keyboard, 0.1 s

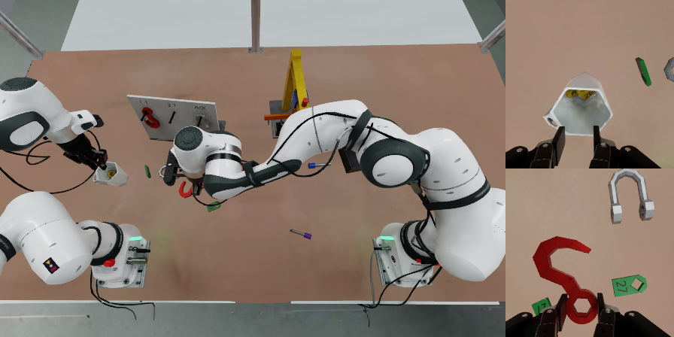R -212 847 262, -14 99 -1, 4 2 100, 37. L -572 782 307, -1 98 -22, 100 0 -5, 35. Camera 935, -1 93 36, 100 1 0

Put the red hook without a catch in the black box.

R> d11 r6 w1 q2 x37
